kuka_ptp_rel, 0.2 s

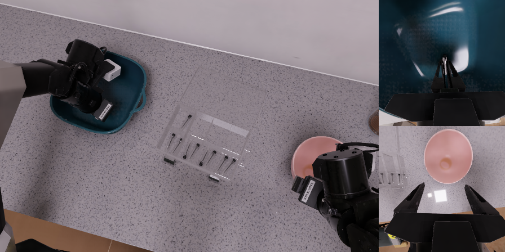R joints 28 92 -58 26 -18 34, 305 -224 142, 44 -7 -90, -16 -99 0, 94. L joints -4 122 -74 22 -3 16, 405 294 18, 22 -8 -97, -34 -94 0, 8. Camera 141 0 748, 35 9 -93, 25 -97 0

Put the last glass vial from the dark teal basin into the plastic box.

R: GRIP(94.6)
L: PTP_REL {A1 -2.36, A2 -2.13, A3 -3.86, A4 6.07, A5 1.42, A6 -3.21}
L: GRIP(0.0)
